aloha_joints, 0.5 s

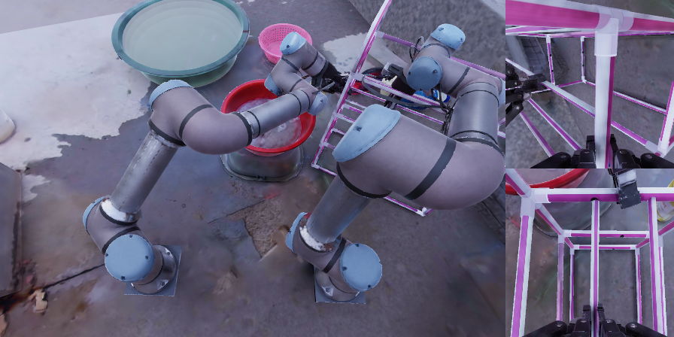R joints 56 -80 95 -100 -83 85, 534 -469 380, 0 13 -99, 89 -46 -6, 8. L joints 45 -38 56 -148 -126 -40, 635 -357 371, -4 -79 -61, 29 58 -76, 16. Camera -123 -11 1128, 48 0 -88, 3 -100 2
[0.783, -0.666, 0.982, -2.582, -2.202, -0.692, 0.19, 0.985, -1.404, 1.650, -1.748, -1.455, 1.478, 0.09]

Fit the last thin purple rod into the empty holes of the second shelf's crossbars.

[0.784, -0.666, 0.983, -2.583, -2.202, -0.692, 0.00, 0.990, -1.408, 1.652, -1.748, -1.455, 1.484, 0.00]
